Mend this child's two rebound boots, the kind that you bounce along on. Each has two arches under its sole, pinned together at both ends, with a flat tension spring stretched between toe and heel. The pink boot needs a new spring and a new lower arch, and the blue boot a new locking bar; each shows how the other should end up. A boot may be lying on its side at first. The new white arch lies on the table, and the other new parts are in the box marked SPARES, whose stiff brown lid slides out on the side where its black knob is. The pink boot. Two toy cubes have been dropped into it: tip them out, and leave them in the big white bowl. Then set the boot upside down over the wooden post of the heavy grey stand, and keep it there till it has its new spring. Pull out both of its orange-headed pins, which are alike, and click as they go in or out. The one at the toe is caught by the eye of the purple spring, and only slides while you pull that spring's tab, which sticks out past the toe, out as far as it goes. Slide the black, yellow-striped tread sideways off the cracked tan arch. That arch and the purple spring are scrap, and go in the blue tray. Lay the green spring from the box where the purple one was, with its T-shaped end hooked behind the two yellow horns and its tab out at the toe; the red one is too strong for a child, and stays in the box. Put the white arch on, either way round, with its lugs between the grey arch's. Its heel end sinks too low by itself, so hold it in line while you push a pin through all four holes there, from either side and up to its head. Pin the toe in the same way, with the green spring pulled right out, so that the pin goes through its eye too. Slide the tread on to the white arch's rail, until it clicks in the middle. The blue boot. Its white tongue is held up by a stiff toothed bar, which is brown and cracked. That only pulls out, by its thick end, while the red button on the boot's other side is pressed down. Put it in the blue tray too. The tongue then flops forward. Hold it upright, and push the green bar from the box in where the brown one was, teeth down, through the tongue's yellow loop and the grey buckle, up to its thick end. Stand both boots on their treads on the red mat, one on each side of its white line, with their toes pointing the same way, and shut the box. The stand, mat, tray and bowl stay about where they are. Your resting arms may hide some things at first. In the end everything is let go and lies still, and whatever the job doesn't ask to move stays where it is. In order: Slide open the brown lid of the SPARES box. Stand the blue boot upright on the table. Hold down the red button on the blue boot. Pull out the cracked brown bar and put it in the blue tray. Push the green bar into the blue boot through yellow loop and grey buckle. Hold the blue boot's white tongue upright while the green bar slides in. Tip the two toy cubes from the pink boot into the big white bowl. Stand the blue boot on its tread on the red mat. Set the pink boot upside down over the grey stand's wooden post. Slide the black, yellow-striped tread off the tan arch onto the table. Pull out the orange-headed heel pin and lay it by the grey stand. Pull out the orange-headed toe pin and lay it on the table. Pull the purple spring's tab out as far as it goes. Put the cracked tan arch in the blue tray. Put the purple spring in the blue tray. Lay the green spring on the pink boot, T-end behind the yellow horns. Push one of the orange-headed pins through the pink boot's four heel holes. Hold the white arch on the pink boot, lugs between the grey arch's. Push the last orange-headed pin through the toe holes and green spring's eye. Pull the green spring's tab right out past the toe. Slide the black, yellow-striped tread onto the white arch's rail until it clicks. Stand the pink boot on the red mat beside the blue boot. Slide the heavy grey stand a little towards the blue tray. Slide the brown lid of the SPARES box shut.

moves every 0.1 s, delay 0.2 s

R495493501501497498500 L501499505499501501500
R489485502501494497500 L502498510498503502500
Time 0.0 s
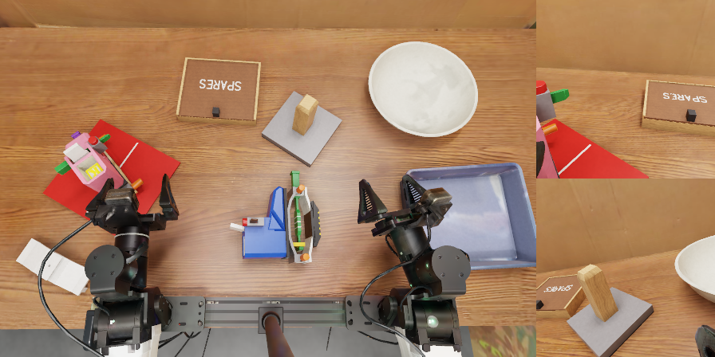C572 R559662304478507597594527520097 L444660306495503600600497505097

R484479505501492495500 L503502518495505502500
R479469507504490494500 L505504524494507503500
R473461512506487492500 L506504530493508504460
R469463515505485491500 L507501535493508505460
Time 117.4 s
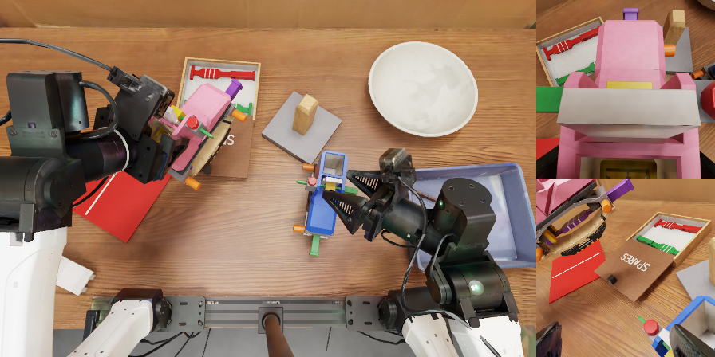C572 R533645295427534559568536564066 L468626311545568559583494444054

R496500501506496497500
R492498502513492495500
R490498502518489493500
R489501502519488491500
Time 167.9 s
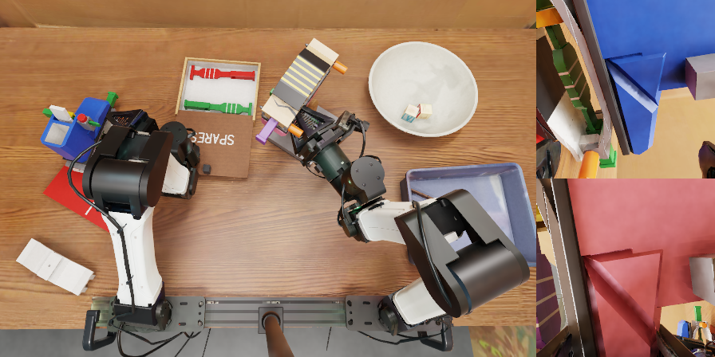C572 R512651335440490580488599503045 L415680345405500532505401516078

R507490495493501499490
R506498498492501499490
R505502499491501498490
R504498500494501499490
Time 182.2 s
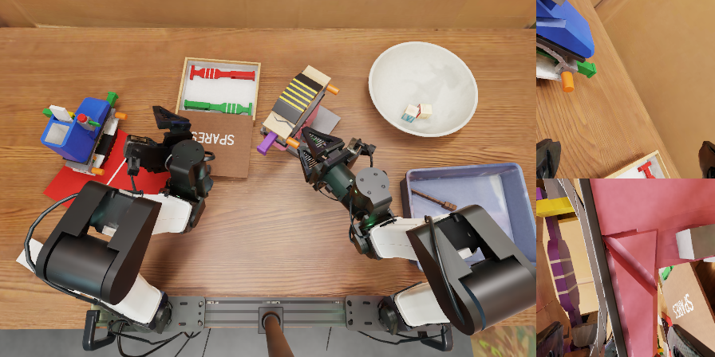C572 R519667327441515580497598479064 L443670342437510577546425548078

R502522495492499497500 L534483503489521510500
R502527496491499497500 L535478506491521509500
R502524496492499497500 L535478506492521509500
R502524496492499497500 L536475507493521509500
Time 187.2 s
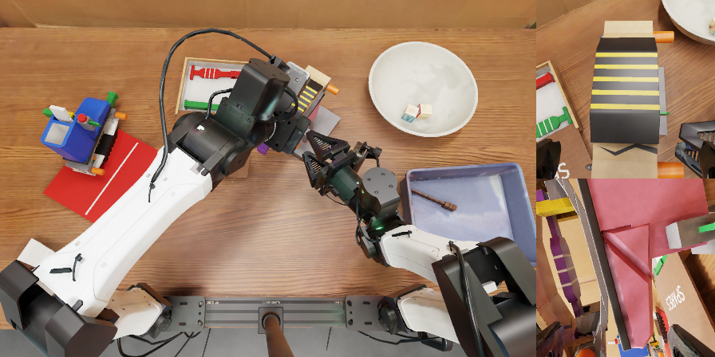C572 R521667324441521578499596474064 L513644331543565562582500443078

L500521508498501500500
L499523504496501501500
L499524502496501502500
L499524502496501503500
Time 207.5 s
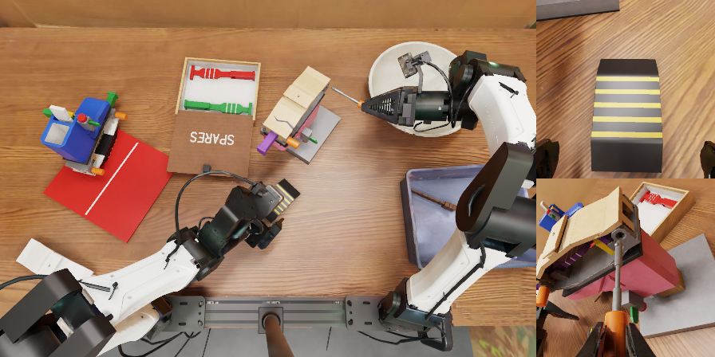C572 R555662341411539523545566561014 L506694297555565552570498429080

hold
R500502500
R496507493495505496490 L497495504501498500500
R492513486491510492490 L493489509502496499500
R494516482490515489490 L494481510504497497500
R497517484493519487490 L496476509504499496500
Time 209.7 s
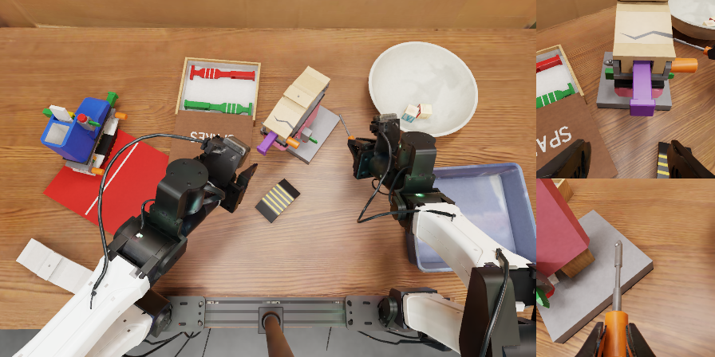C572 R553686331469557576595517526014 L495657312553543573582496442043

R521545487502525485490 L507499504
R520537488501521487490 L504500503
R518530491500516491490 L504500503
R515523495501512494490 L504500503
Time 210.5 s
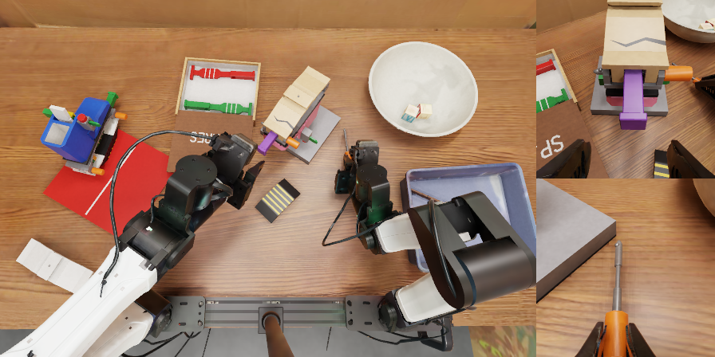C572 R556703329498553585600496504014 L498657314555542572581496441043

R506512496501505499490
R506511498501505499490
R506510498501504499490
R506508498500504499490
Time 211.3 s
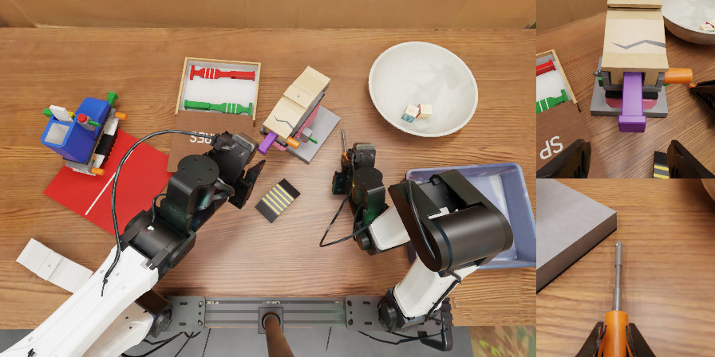C572 R555706330498550587600496504014 L499657314554542573581496442043

R506503497500504499490
R507503497499504499490
R506503497499504499490
R504502497
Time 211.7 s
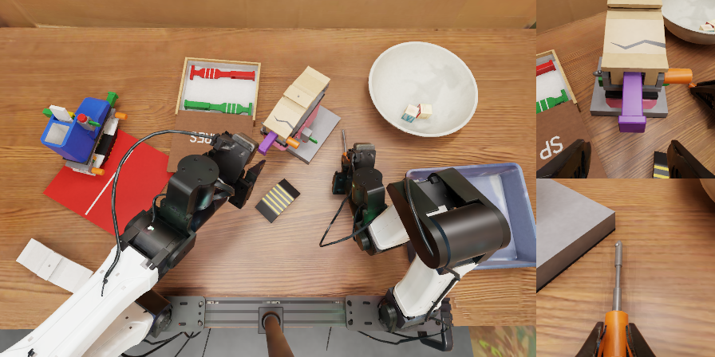C572 R556707330500550587600496503014 L499657314554542573581496442043

R502502497
R500502498
hold
hold
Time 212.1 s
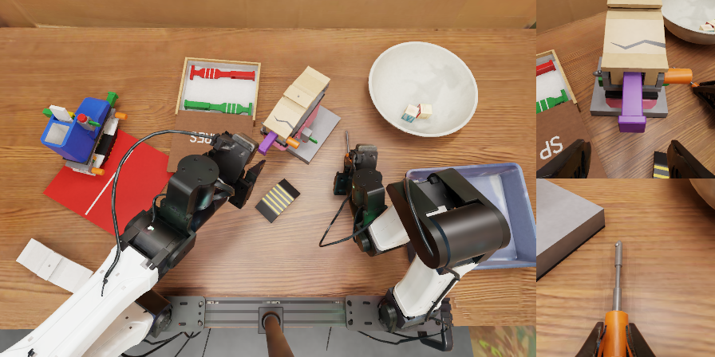C572 R557707329503550587600495500014 L499657314554542573581496442043

hold
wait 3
R499500500500499500521
R499500500500499500521
R499500500500499500516
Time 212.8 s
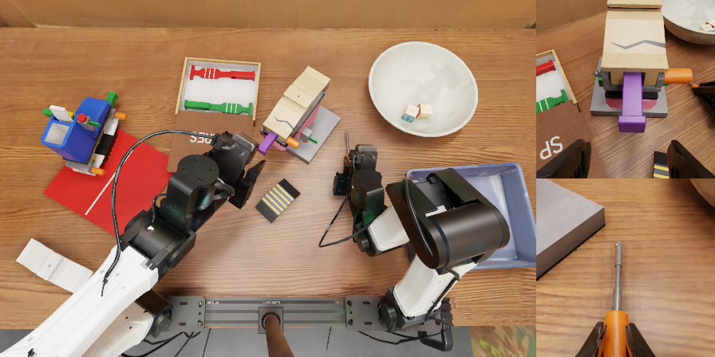C572 R557707329503550586600495500018 L499657314554542573581496442043

hold
hold
hold
R499492499501500501500
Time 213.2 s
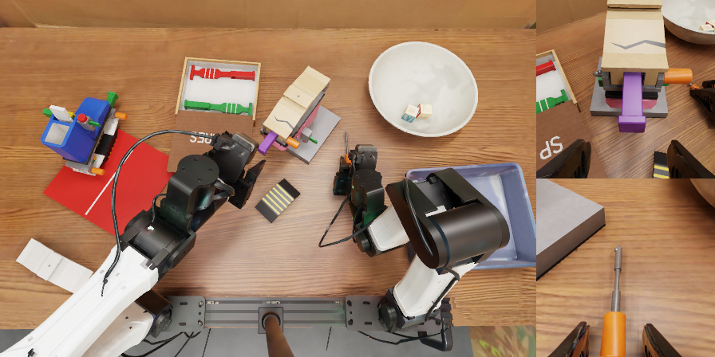C572 R557707329503550586600495500034 L499657314554542573581496442043

R499483499503500501500
R497473497504499502500
R494464497506498503500
R489456501504492506500
R486452504501486508500
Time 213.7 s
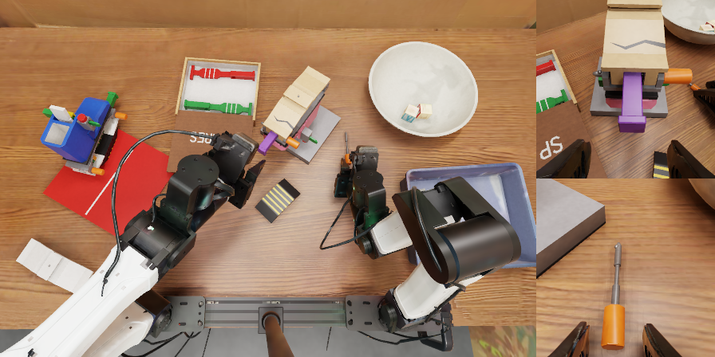C572 R557705327502551586600495500034 L499657314554542573581496442043

R481449507499481511500
R477445512499479512500
R474444513499477512500
R474445511499476512500
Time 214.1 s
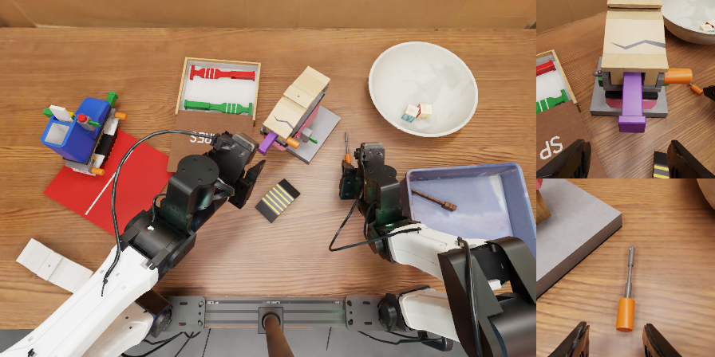C572 R555697324491559580599501510034 L499657314554542573581496442043

R475446510500476512500
R475446508500476512500
R476449507499476512500
R477451507498476512500
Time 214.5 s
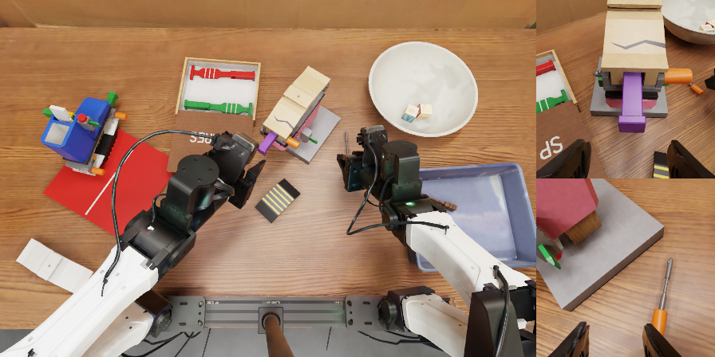C572 R549687323467567566594518530034 L499657314554542573581496442043

R478451508498476512500
R479454507498476512500
R480454507499477512500
R480453507500477513500
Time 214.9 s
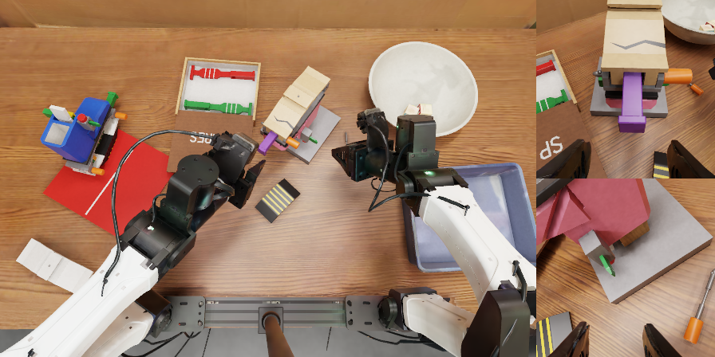C572 R545678323449570550585531542034 L499657314554542573581496442043

R481453508500477513500
R482454508500477513500
R480456507501477514500
R477457507501477515500
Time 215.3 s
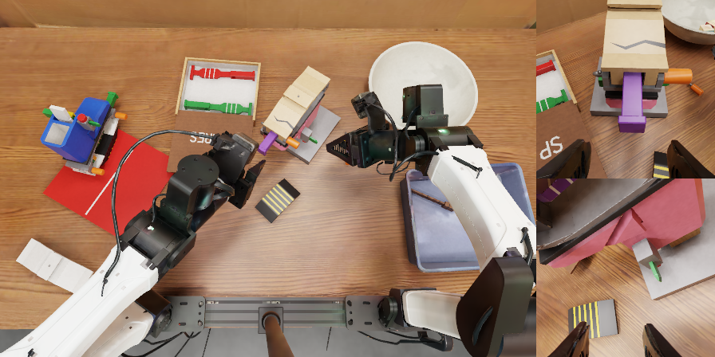C572 R540669322433569528571547552034 L499657314554542573581496442043

R476459506499478516500
R476460507498479517500
R478466504502485513500
R481472501506490508500
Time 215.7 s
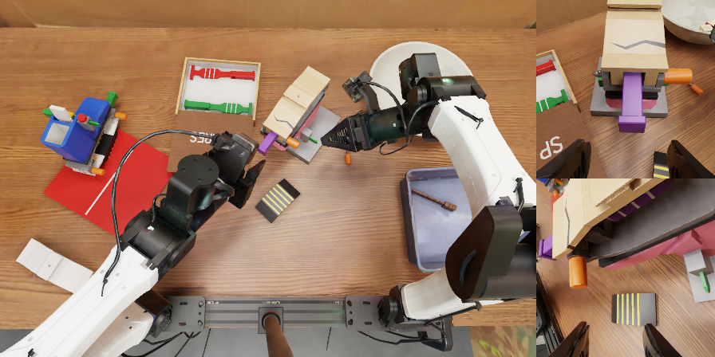C572 R534659322421561500551566555034 L499657314554542573581496442043

R486476498506495505500
R490484501505497503500
R493489502504499503500
R494492503504499503500
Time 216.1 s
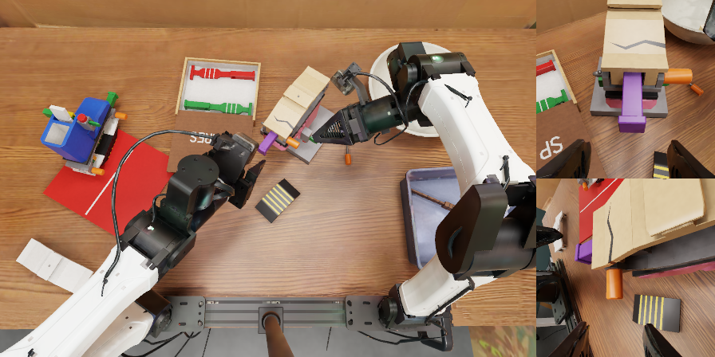C572 R530656321419558494544568558034 L499657314554542573581496442043

R494495502503500502500
R494497501502500502500
R494500499
R496499498
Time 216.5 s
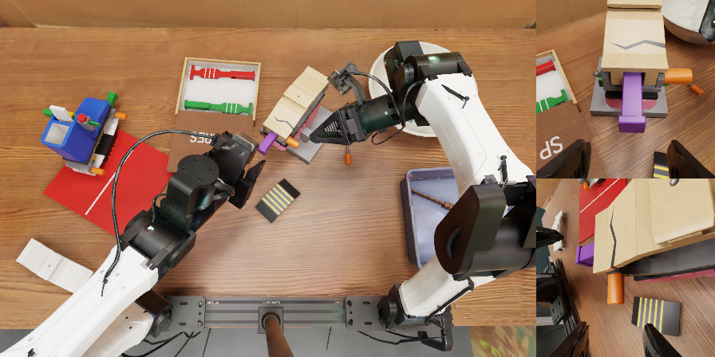C572 R529657322419558494544567560034 L499657314554542573581496442043

R497497499
R497495499
R497495499
R498495499
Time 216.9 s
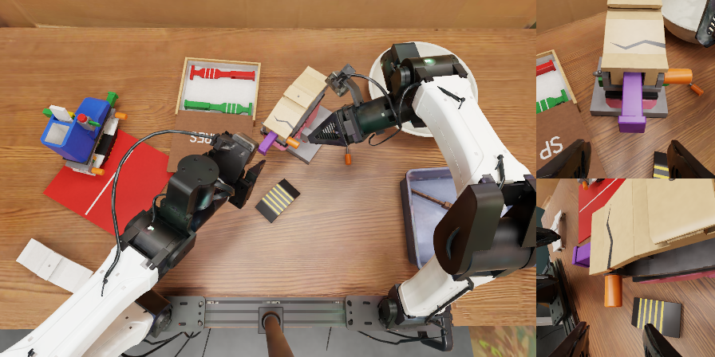C572 R528658322419558494544567560034 L499657314554542573581496442043

R498495499
R498494499
R498494499
R498494499
R499495499
R499495499
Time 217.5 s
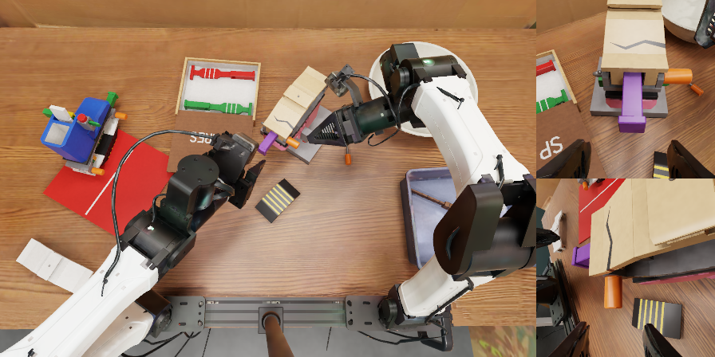C572 R528658321419558494544568559034 L499657314554542573581496442043

R500496500
R500497500
hold
hold
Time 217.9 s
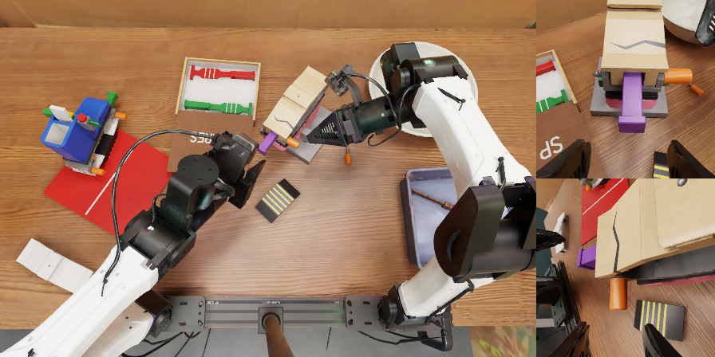C572 R528657321418557494543568560034 L499657314554542573581496442043

hold
R497501499499500501500 L502502503501501502500
R493502497499500503500 L504505505502501504500
R489506496498500504500 L508508509501500505500
R487509494497500503500 L509509511501500505500
R491508496497501502500 L505505509502499504500
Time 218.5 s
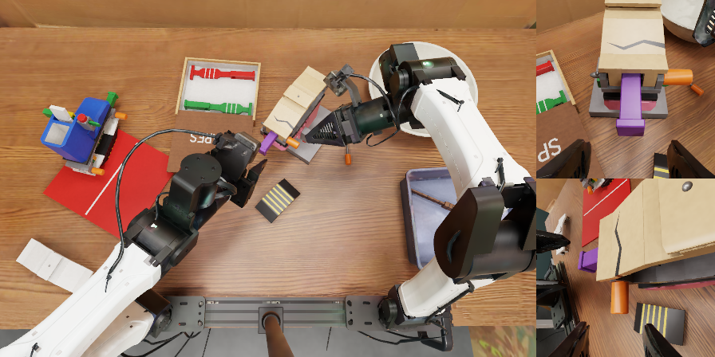C572 R526657321417556495541568561034 L500658315554543572581497441043

R493508496497501500500 L503504508502499503500
R494507498 L503504509
R493508498498501498500 L503505509
R494508498 L503506508
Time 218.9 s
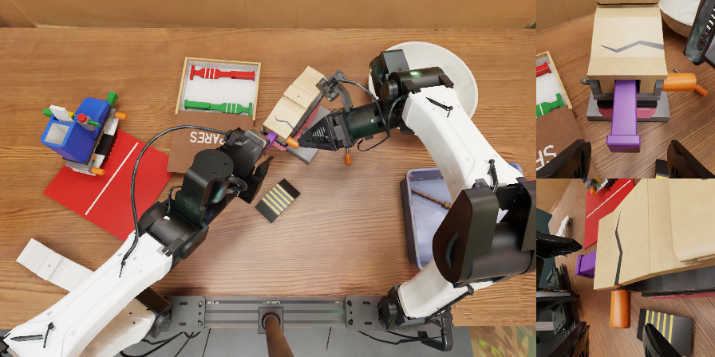C572 R523660321416554495540569560034 L503660317553543573581499441043

R496508498498501498500 L502503507
R497508500500501498500 L503502507501500501500
R496508500 L503502507
R495508500501500498500 L503502507
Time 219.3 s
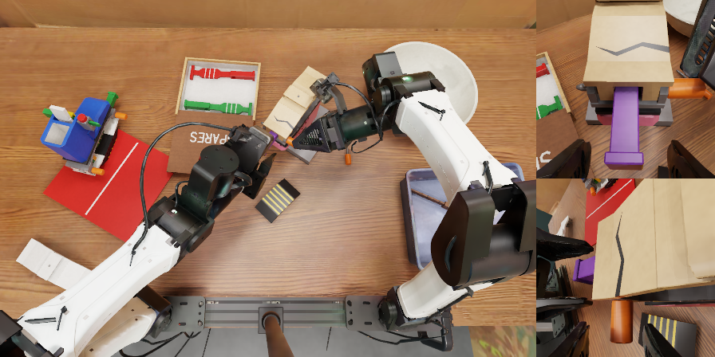C572 R521661320416553495540569560034 L504662320553544573581499441043

R498506499 L502502505
R500506500 L500501503
R502505500
R502505500
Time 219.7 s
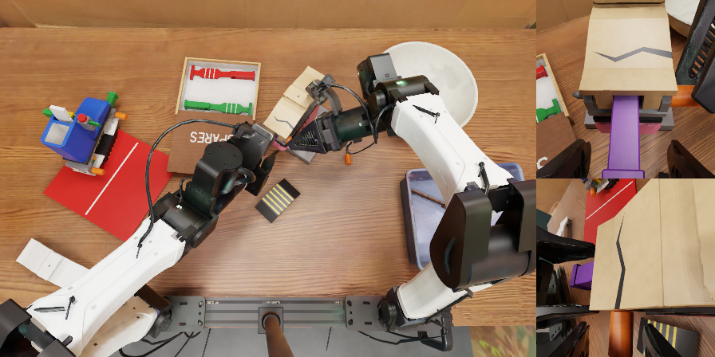C572 R519662320415553495539568562034 L505663321553544573581499441043

R502505500
R502505500
R502504501
R501503501
R501502501
hold
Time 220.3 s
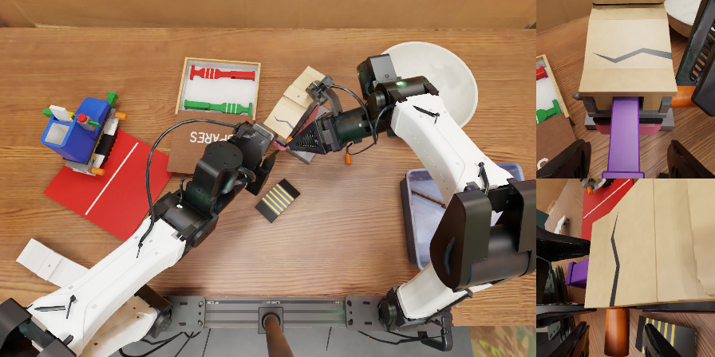C572 R519663320416554495541568561034 L505662322553544573581500441043

hold
hold
R500500500500500500466 L500500500500500499460
R500500500500500500466 L500500500500500499460
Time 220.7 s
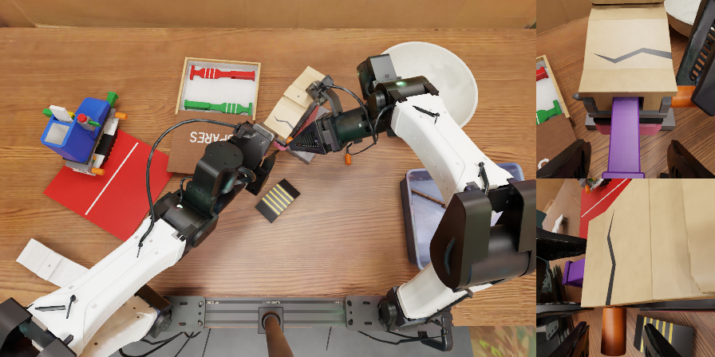C572 R519663320417555495541567561034 L505662322553544573581500441043

R500500500500500500488 L500501499500500499481
R500500500500500500488 L501501499500500499481
R500500500500500500488 L500501499500500499481
L496507494498500500490
L493513489497500501490
L493514487497500502490
L492515486496500502490
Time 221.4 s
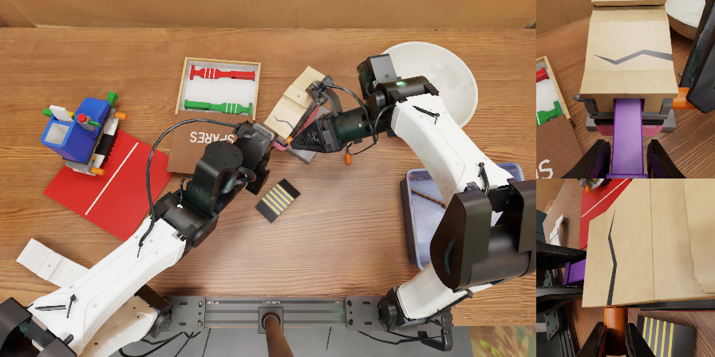C572 R519663320417555495541568561013 L505662322553543573581500441020

L493511489497500501490
L495507492
L495508492
L496507492
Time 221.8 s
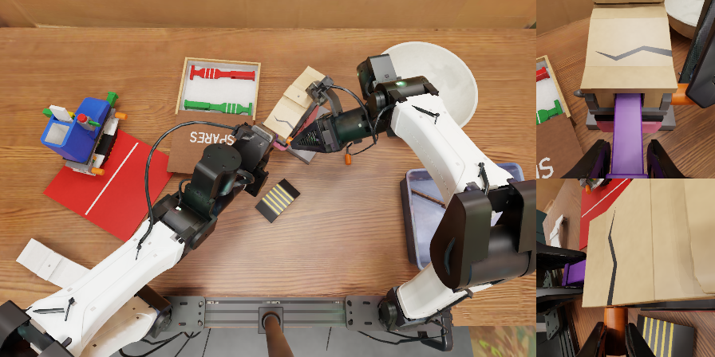C572 R519663320417555495541568561013 L505662321553543573581500441020

R506502502500501499490 L496507492
R512503504501502498490 L496507492
R512504503 L496507492
R512505501500502498490 L496507492
R513503500500502499490 L496507493
R513501498500501501490 L496507493
R515501496 L496507493
R518500495 L496507493
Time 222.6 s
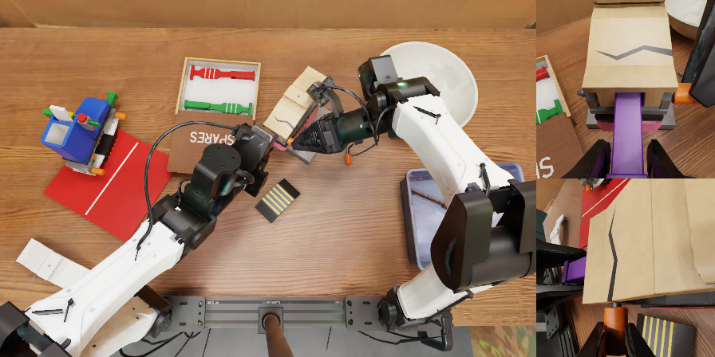C572 R520663320416555495541568561013 L505662321553543573581500441020

R520500494502501500490 L496507493
R520500494503500500490 L496507493
R522500493504500500490 L496507493
R522500492504500500490 L496508493
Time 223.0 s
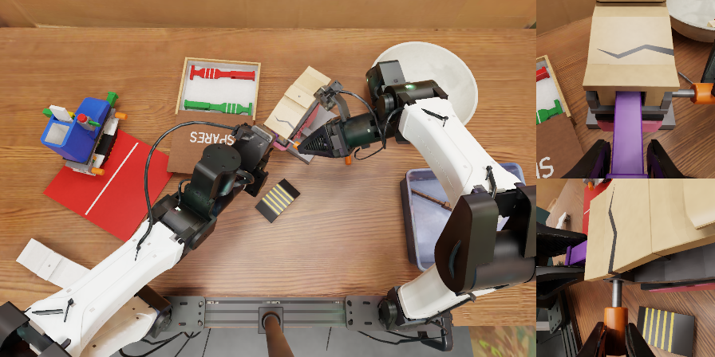C572 R523663318416554495540568561013 L505662321553543573581500441020

R522500491504500500490 L496508493
R521499492 L496507493
R517499496503501499490 L496508493
R514499497503500500490 L496507494
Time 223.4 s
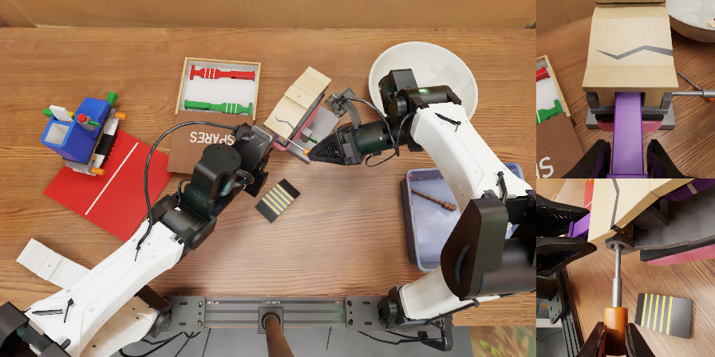C572 R528664314416554495540568561013 L505662321553543573581500441020

R514499497 L496507493
R514498497 L496507493
R511498498 L496507493
R510499497502501500490 L496508494
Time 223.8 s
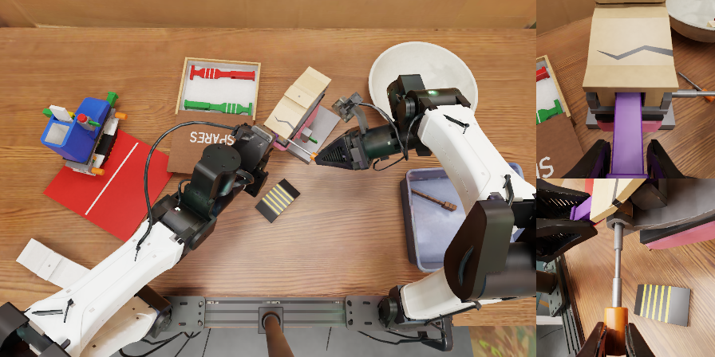C572 R531664312416554495540568562013 L505662321553543573581500441020

R509499495500501499490 L496507494
R509499493 L496507493
R506499494 L496508493
R505499496 L497507493
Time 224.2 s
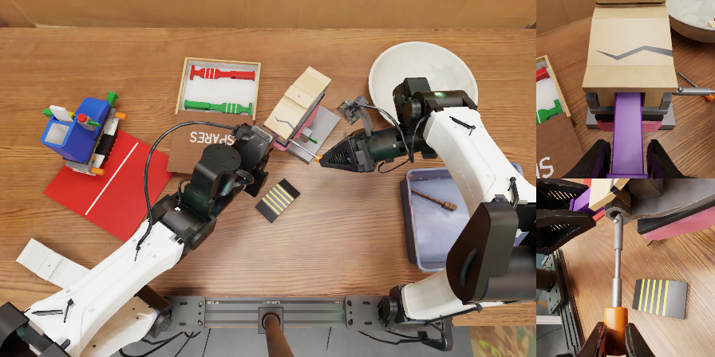C572 R534664311416555495541567562013 L505662321553543573581500441020

R504498498 L496508493
R503498498 L496507494
R503498498 L496508494
R503498499 L496508494
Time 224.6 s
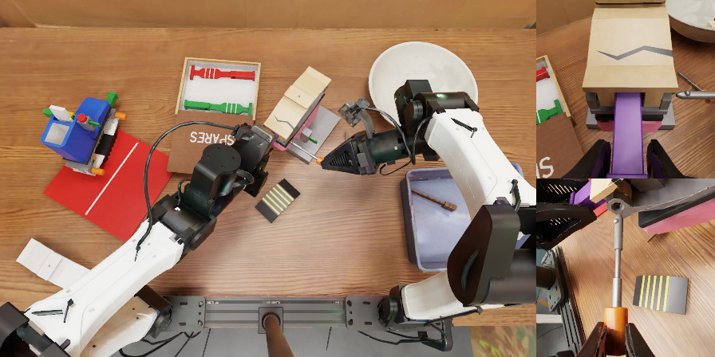C572 R534664310417555495541567562013 L505662321553543573581500441020

R503498499 L496508493
L497508493
L496508493
L496508494
L496508494
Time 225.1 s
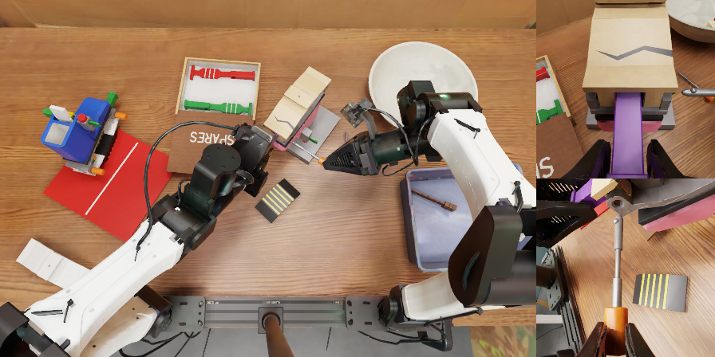C572 R535664310417555496541567562013 L505662321553543573581500441020

L496508493
R504507499499503496490 L499501497500500500490
R508515497498506491490 L502495501501500499490
R513523497501509487490 L502498502
R516528498503511485490 L503500503500500500490
